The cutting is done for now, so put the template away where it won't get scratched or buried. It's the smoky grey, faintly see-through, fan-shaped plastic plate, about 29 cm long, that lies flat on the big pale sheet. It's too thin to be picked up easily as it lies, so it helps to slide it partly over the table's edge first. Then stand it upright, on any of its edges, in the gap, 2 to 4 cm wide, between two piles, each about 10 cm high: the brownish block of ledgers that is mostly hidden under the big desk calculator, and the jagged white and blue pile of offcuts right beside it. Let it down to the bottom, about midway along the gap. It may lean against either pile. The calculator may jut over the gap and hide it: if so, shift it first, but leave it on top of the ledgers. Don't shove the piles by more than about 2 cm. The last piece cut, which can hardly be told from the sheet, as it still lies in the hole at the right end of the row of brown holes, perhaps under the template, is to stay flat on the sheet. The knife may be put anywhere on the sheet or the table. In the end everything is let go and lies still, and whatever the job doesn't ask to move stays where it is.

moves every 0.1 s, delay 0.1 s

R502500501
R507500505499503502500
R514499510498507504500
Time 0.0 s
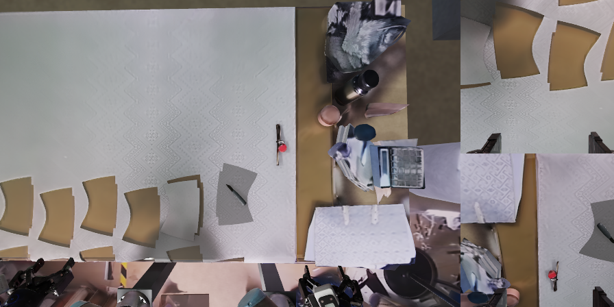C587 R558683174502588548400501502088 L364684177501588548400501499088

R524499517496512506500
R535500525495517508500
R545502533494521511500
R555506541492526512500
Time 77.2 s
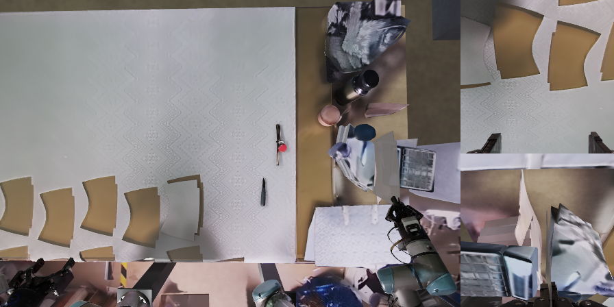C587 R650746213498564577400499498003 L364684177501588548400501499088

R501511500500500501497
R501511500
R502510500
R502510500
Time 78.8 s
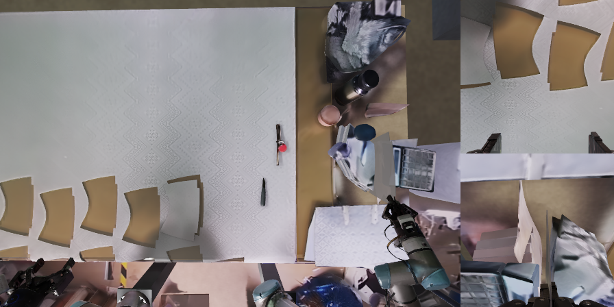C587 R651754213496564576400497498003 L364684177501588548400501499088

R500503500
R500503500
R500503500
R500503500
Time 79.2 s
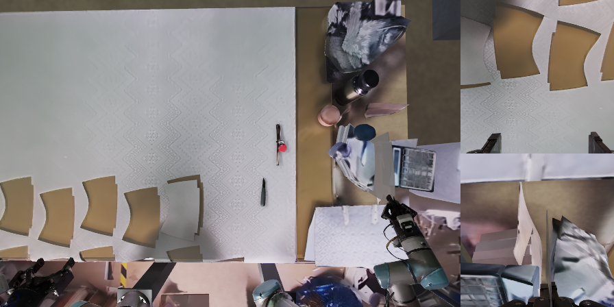C587 R651755213496564576400497498003 L364684177501588548400501499088

R500504500
R500504500
R500503500
hold
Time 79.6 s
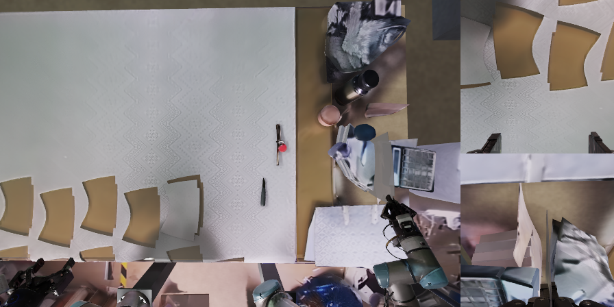C587 R651755213496564577400497498003 L364684177501588548400501499088

hold
hold
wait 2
R501499500500500500521
R501499500500500500521
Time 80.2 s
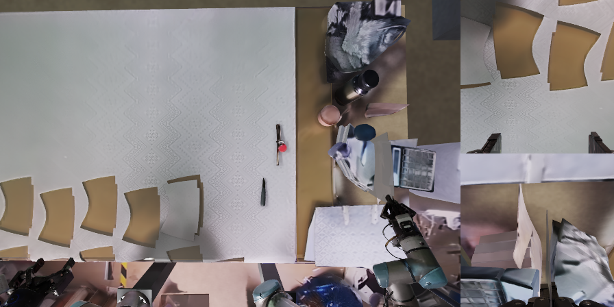C587 R651756213496564577400497498003 L364684177501588548400501499088

R501499500500500500521
R500500500500500500521
R500500500500500500515
hold
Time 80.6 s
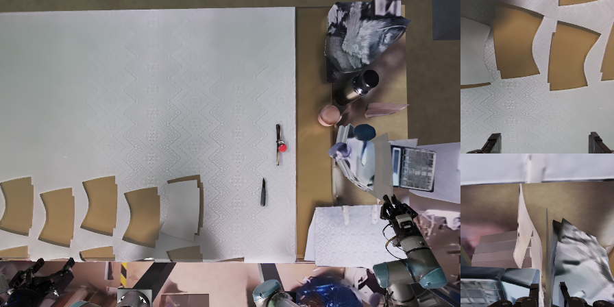C587 R651756213496564577400497498023 L364684177501588548400501499088

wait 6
R500496496
R500492491
R500488486
R500485483
R500487485
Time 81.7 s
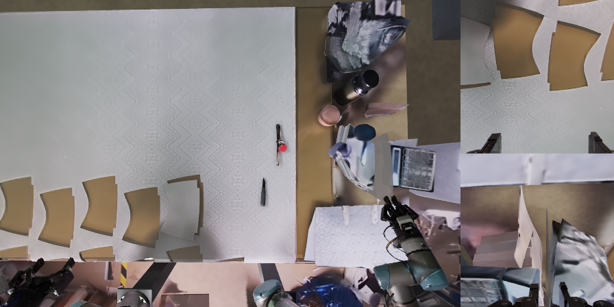C587 R651755212496564577400497498024 L364684177501588548400501499088

R500486485
R500486484
R500485483
R500484482
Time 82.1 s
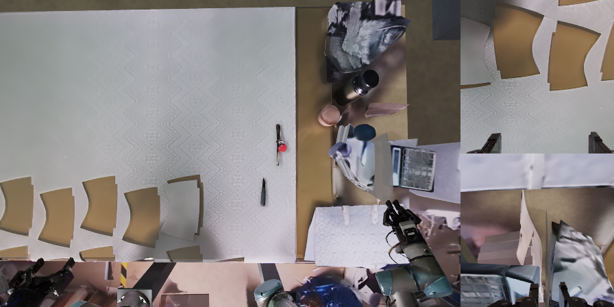C587 R651752208496564577400497498024 L364684177501588548400501499088

R500483481
R500483481
R500485484
R500485484
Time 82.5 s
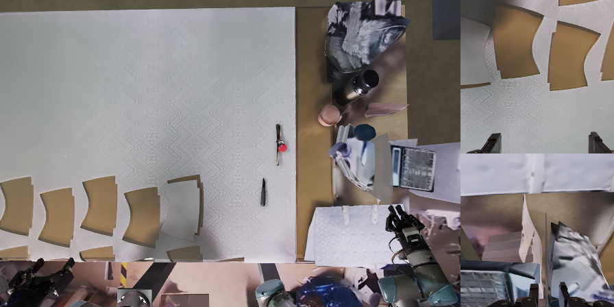C587 R651748204496564577400497498024 L364684177501588548400501499088

R500485483
R500484482
R500487485
R500491490
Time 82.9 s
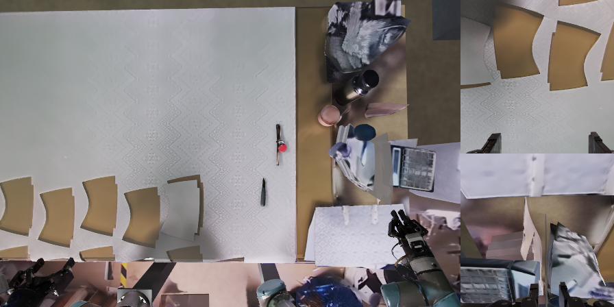C587 R651744200496564577400497498024 L364684177501588548400501499088

R500494494
R500497497
R500498498
hold
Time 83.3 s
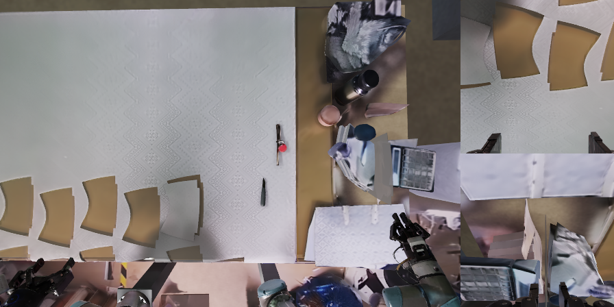C587 R652743198496564577400497498024 L364684177501588548400501499088

hold
hold
hold
hold
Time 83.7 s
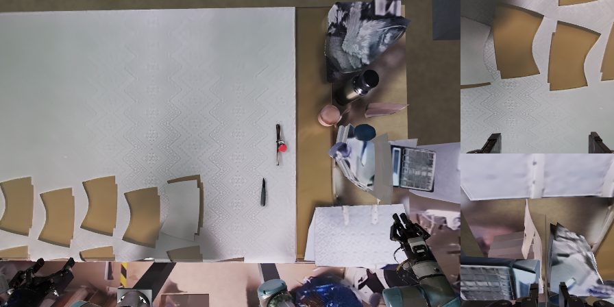C587 R652743197496564577400497498024 L364684177501588548400501499088

hold
hold
hold
hold
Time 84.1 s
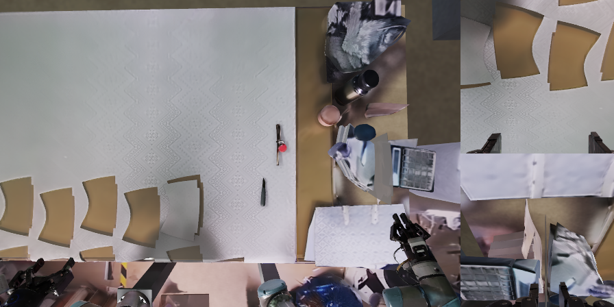C587 R652742197496564577400497498024 L364684177501588548400501499088

hold
hold
hold
hold
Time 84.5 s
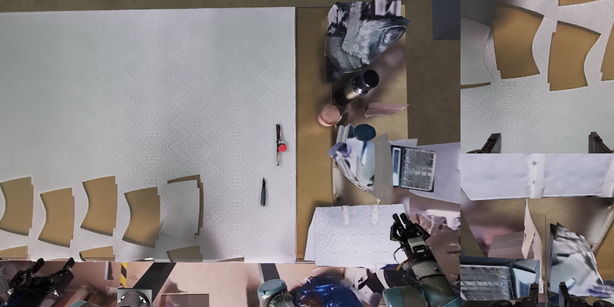C587 R652742197496564577400497498024 L364684177501588548400501499088

hold
hold
hold
hold
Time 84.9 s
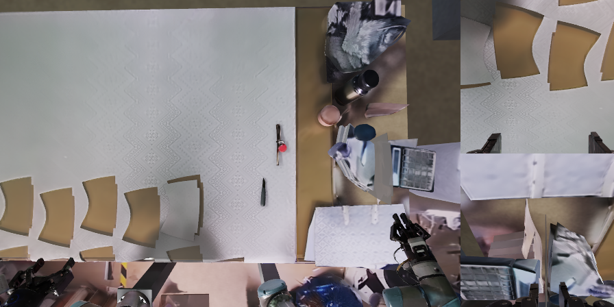C587 R652742197496564577400497498024 L364684177501588548400501499088

done
